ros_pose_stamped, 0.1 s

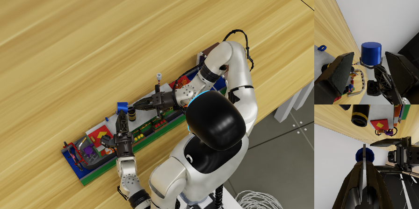R 283 37 224, 55 76 -33, -83 51 -21, 4. L 292 94 211, 85 -49 17, -23 -6 97, 51. Camera -308 417 1554, 37 -29 -88, -62 -79 0
right_pose: {position: {x: 0.2831, y: 0.0374, z: 0.2238}, orientation: {x: -0.450, y: 0.682, z: 0.205, w: 0.540}}
right_gripper: {position: 0.0039}
left_pose: {position: {x: 0.2918, y: 0.0935, z: 0.2111}, orientation: {x: 0.583, y: 0.272, z: 0.438, w: 0.628}}
left_gripper: {position: 0.0515}

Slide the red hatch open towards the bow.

right_pose: {position: {x: 0.2662, y: 0.0182, z: 0.2184}, orientation: {x: -0.480, y: 0.702, z: 0.172, w: 0.497}}
right_gripper: {position: 0.0000}
left_pose: {position: {x: 0.2803, y: 0.1056, z: 0.2112}, orientation: {x: 0.608, y: 0.256, z: 0.440, w: 0.609}}
left_gripper: {position: 0.0519}
